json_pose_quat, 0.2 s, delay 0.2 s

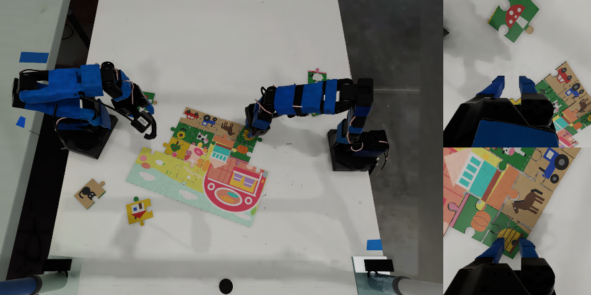R 39 -72 28, 2 16 -99, 97 25 7, 17. L 46 180 57, 7 -19 -98, 55 -81 20, 17. Camera -262 -18 636, 37 2 -93, 8 -100 1
{"right": {"position": [0.039, -0.072, 0.028], "rotation": [0.040, -0.608, -0.790, -0.072], "gripper": 0.017}, "left": {"position": [0.046, 0.180, 0.057], "rotation": [0.103, 0.952, 0.287, 0.004], "gripper": 0.017}}

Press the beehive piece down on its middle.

{"right": {"position": [0.044, -0.070, 0.014], "rotation": [0.047, -0.565, -0.818, -0.099]}, "left": {"rotation": [0.104, 0.952, 0.287, 0.004]}}
